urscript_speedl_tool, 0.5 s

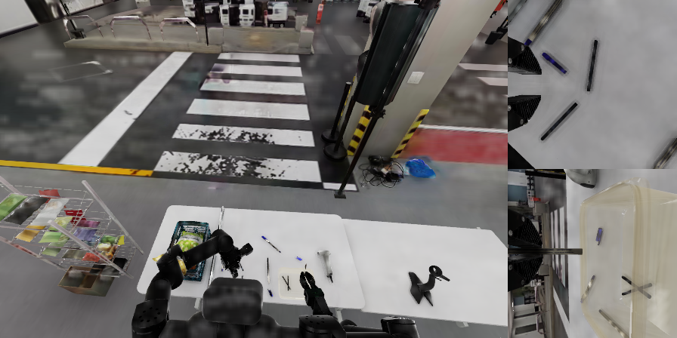R 277 1205 385, -12 46 88, -99 -7 -10, 8. L -114 1304 431, -1 100 1, 59 1 -81, 26. Camera 1377, 0 72 70, 100 -1 0

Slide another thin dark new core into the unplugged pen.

speedl(in_tool([-0.002, -0.001, 0.000, 0.00, 0.00, 0.00]), a=5) # right
rq_move(255) # right
speedl(in_tool([0.009, 0.051, -0.003, -0.02, 0.00, -0.70]), a=5) # left
rq_move(187) # left
